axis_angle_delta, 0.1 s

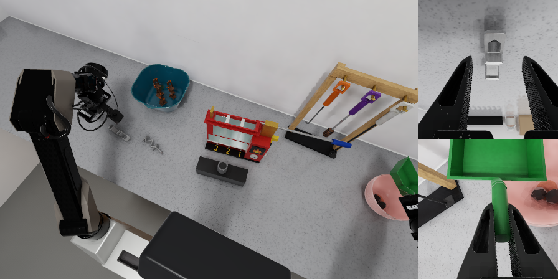R 419 -441 194, 81 -10 -58, -42 -79 -45, 13. L 333 594 64, 2 46 -89, -100 4 -1, 42. Camera 128 4 727, 38 18 -91, 42 -91 0

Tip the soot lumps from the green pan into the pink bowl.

right position: 0.0 0.9 -0.2; rotation: -0.80 -0.06 0.60 16.8; gripper: 0.0
left position: 0.0 0.0 0.0; gripper: 4.2
